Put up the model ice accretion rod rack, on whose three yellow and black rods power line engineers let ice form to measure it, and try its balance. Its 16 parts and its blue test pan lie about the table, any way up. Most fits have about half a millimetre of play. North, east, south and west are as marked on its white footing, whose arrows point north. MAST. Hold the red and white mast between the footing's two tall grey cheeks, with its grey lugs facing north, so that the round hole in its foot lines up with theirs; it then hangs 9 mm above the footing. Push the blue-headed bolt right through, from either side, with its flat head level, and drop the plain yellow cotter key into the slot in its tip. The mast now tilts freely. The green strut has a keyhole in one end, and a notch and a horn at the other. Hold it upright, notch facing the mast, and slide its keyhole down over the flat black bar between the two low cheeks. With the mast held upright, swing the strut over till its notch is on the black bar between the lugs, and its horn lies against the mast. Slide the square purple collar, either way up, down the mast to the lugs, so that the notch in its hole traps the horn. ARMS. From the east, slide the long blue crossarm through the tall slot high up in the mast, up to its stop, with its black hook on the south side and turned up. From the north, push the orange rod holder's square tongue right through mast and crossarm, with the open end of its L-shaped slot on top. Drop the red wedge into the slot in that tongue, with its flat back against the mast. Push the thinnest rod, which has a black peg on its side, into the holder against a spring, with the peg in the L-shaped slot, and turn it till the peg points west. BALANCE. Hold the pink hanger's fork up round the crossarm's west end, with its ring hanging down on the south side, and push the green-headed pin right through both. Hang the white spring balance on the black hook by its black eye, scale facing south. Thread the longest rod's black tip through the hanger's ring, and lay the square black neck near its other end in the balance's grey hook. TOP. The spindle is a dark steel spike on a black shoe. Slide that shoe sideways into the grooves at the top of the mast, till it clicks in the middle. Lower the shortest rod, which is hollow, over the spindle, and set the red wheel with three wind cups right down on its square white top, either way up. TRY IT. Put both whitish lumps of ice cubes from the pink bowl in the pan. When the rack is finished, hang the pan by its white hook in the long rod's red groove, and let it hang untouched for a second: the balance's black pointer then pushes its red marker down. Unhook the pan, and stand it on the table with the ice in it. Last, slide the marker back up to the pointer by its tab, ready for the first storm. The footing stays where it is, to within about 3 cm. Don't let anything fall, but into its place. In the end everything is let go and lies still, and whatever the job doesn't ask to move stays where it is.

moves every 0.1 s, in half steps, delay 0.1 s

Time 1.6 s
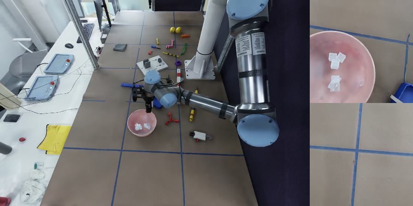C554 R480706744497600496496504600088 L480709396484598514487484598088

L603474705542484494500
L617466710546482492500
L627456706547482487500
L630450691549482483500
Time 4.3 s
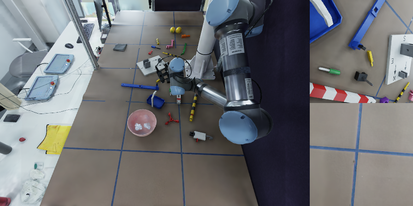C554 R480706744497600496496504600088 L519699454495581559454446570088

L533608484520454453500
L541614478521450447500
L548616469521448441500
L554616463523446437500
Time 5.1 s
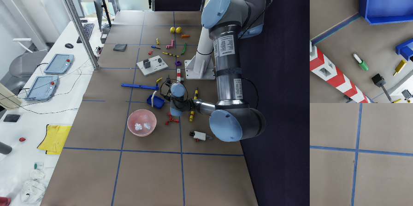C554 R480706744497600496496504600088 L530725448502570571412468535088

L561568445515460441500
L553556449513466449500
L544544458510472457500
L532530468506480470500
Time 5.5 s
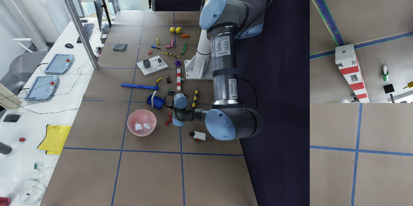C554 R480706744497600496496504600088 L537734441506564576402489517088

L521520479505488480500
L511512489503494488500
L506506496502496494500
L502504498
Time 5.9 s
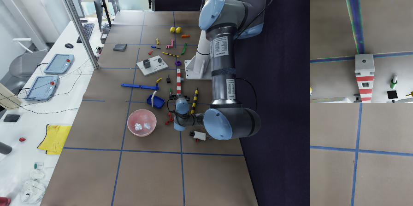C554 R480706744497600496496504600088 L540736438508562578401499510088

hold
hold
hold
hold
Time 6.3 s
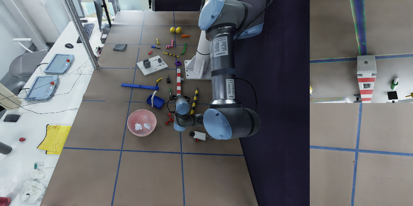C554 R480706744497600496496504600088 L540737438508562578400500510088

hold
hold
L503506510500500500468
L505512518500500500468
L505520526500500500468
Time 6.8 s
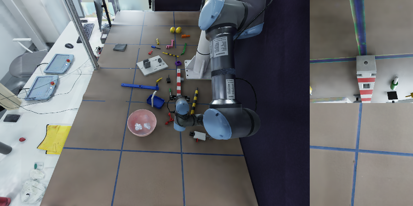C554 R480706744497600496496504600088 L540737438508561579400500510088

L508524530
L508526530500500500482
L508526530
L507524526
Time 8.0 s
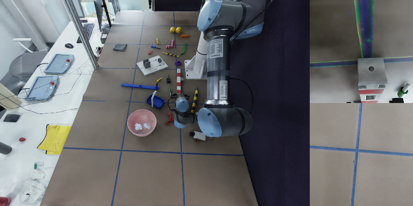C554 R480706744497600496496504600088 L542744447508561579400500509055

L501510510
L501510510
L500508508
L502508508
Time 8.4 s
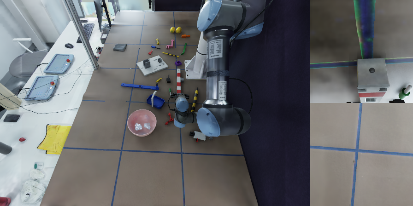C554 R480706744497600496496504600088 L542745448508561579400500509055

L502506506
L502506506
L500506506
L500506506
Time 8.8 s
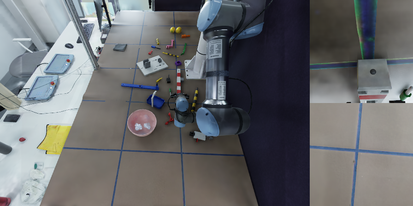C554 R480706744497600496496504600088 L542745449508561579400500509055

L500506506
L500506506
L500506506
L500506506
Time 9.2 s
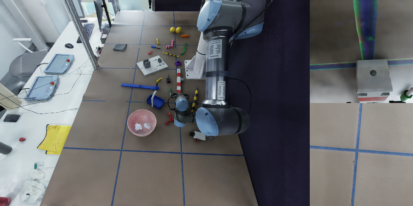C554 R480706744497600496496504600088 L542746450508561579400500509055

L502506506
L502506506
L502504504
L500504502
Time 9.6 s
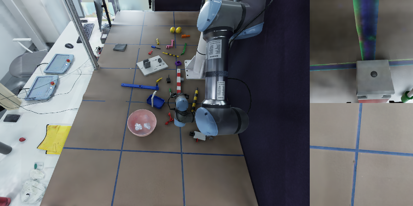C554 R480706744497600496496504600088 L542747450508561579400500509055

hold
hold
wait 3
L500498500498500500460
L500498500498500500460
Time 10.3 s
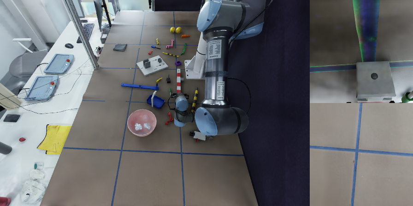C554 R480706744497600496496504600088 L542747451508561579400500509055

L500498500500500500460
hold
L500500498500500500460
L500500498500500500471
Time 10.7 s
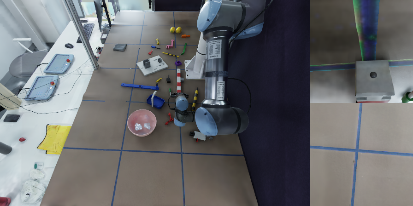C554 R480706744497600496496504600088 L542747451508562578400500510028

L500500498500500500471
L500500498500500500471
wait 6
L500494502
L500488502
L500472502
L500456502
L500444502
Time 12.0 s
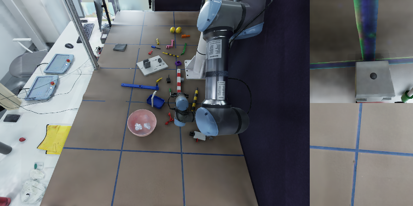C554 R480706744497600496496504600088 L542746451508562578400500510029

L500438500
L500444500
L500452500
L500466502
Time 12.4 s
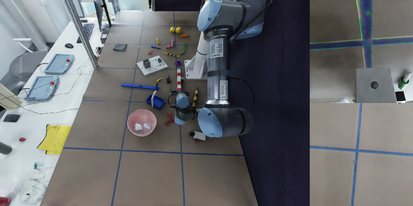C554 R480706744497600496496504600088 L542739451508562578400500510029

L500478502
L500488502
L500494502
hold
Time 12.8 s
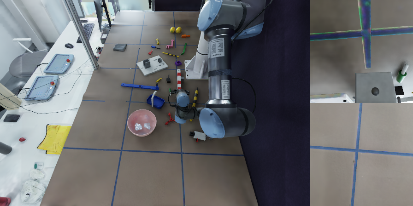C554 R480706744497600496496504600088 L542736451508562578400500510029

hold
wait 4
L492488504492502500490
L484474509486506501490
L471448520472514503490
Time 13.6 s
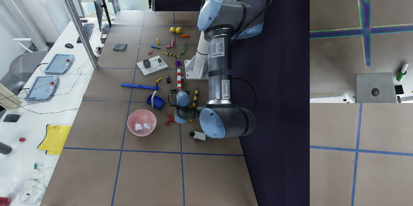C554 R480706744497600496496504600088 L542735451508562578400500510029

L457428526460520506490
L450412537452524509490
L446402543446526511490
L448398549443526511490
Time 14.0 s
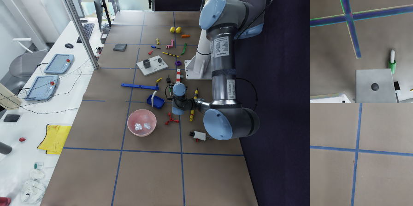C554 R480706744497600496496504600088 L538728454511573567401500517029

L451396555443528513490
L453394565443528515490
L458394568443528517490
L464392580445530519490
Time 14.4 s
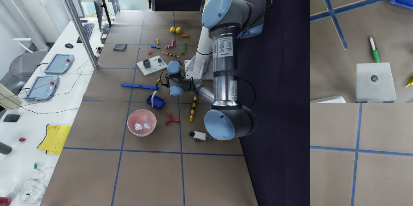C554 R480706744497600496496504600088 L531717461513588546404500528029

L467390588445532519490
L475390599447536521490
L482390607447536523490
L494392612447538525490
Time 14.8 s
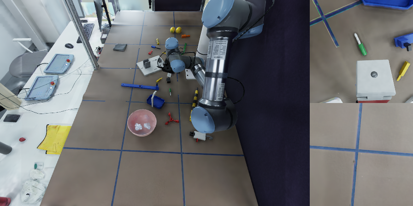C554 R480706744497600496496504600088 L526705472510597524408500539029

L502396616449538527490
L492388607455528522490
L479380595461516518490
L454376587465496512490
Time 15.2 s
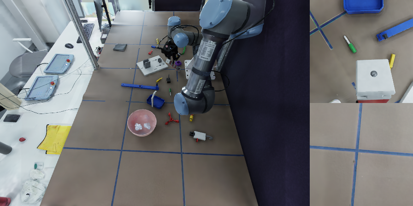C554 R480706744497600496496504600088 L525693486502600503414500552029

L434380582466478508490
L435402567472472505490
L441424555478472503490
L452444543482476503490
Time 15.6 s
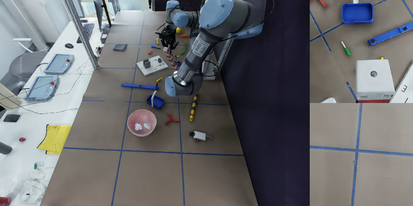C554 R480706744497600496496504600088 L519679496498599489412504547029

L460458536486478501490
L466466534488480501490
L468470532488482501490
L471474528490484501490
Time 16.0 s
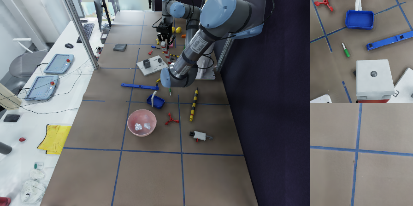C554 R480706744497600496496504600088 L514674500499598482408506538029

L471476528490484501490
L471478528490484501490
L472478530490484501490
L470476532490484501490
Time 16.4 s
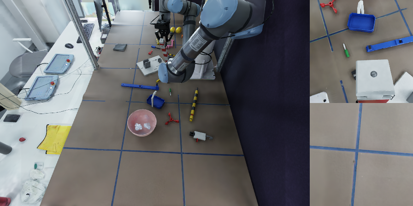C554 R480706744497600496496504600088 L510671503500597478405507532029

L470476532490484501490
L470476534490482501490
L474478529490484501490
L474478529490484501490
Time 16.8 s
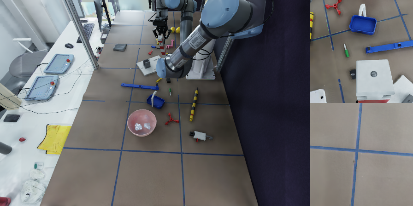C554 R480706744497600496496504600088 L507668507502596474403508525029

L474478529490484501490
L472476530490484503490
L470476532490482503490
L470474532488482503490
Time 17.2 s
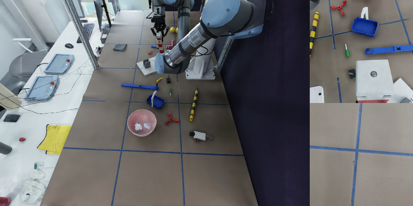C554 R480706744497600496496504600088 L504666510503595470402509518029

L470474532488482501490
L475478527490484501490
L460466538486476501490
L446456549480466501490
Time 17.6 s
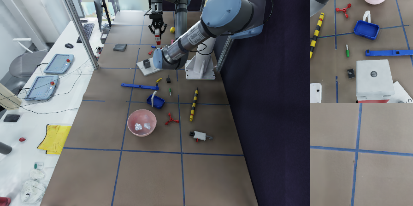C554 R480706744497600496496504600088 L500663514505594466401509510029

L444456549478464501490
L448458547480466501490
L456464540482470501490
L462468536484474501490
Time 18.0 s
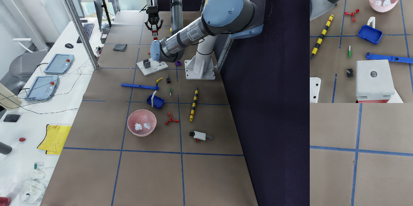C554 R480706744497600496496504600088 L494659519510591459400509496029

L464472532486476503490
L471478526488482503490
L471482526490482503490
L471486526490482501490
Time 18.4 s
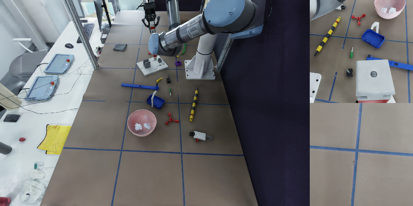C554 R480706744497600496496504600088 L490656523514588455401508485029

L470488530488482501490
L466490532488480501490
L466490534488480501490
L470492530490482501490
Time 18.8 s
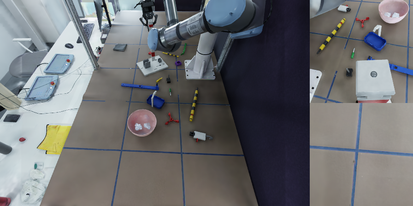C554 R480706744497600496496504600088 L486655526517586452403506477029

L470494530490482501490
L472496530490484501490
L471498528490484503490
L473498527492486502490
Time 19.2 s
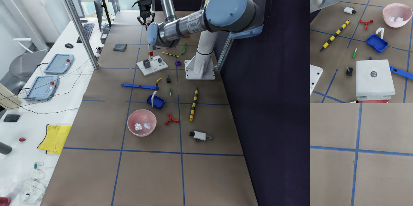C554 R480706744497600496496504600088 L483654529521584449405505470029

L475498525492488502490
L477498523494488500490
L479498521494490500490
L481498521494490500490
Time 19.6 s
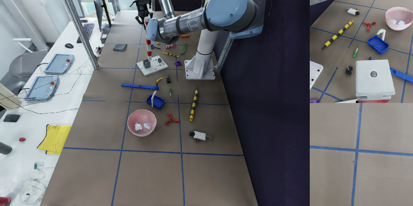C554 R480706744497600496496504600088 L480654532523582448407503464029

L483498519494490500490
L485498517496492500490
L489498515496494500490
L489498513496494500490
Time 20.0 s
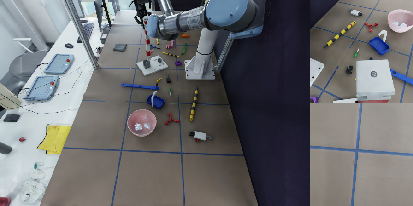C554 R480706744497600496496504600088 L478655534525581447408503461029

L491498513
L491498511
L491498511498496500490
L491498511
